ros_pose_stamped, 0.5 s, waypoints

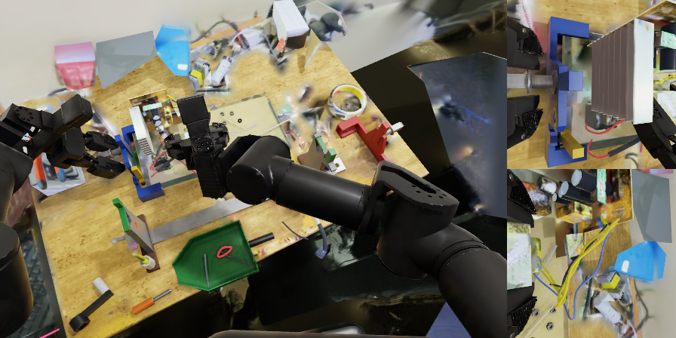R 616 74 59, 75 13 -64, 13 -99 -5, 65. L 588 257 44, 7 -51 -86, -99 -15 1, 31. Camera 157 24 823, 40 -9 -91, -21 -98 0
right_pose: {position: {x: 0.6157, y: 0.0738, z: 0.0588}, orientation: {x: -0.906, y: -0.046, z: -0.418, w: 0.052}}
right_gripper: {position: 0.0655}
left_pose: {position: {x: 0.5883, y: 0.2571, z: 0.0437}, orientation: {x: 0.732, y: -0.626, z: 0.202, w: 0.177}}
left_gripper: {position: 0.0310}

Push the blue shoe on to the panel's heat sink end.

right_gripper: {position: 0.0233}
left_pose: {position: {x: 0.5872, y: 0.2540, z: 0.0336}, orientation: {x: 0.695, y: -0.648, z: 0.284, w: 0.131}}
left_gripper: {position: 0.0316}
